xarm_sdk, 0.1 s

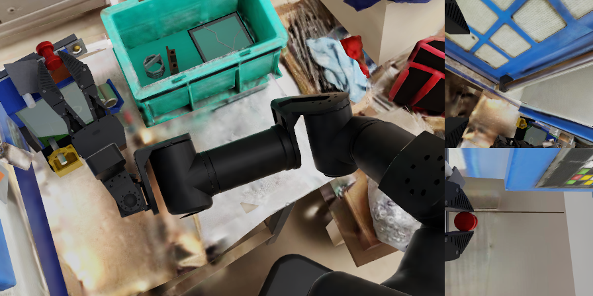R 617 -230 280, 85 -47 26, -48 -88 -1, 28. L 265 227 540, 56 -11 -82, -18 -98 1, 108. Camera 178 19 1032, 16 -31 -94, -88 -47 0
right.set_servo_cartesian([616.8, -229.9, 280.3, -1.7, -75.2, 152.7])
right.set_gripper_position(218)
left.set_servo_cartesian([265.0, 227.4, 539.9, 179.2, -34.9, -9.6])
left.set_gripper_position(850)

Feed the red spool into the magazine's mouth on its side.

right.set_servo_cartesian([617.6, -232.2, 281.4, 0.9, -75.6, 150.1])
right.set_gripper_position(0)
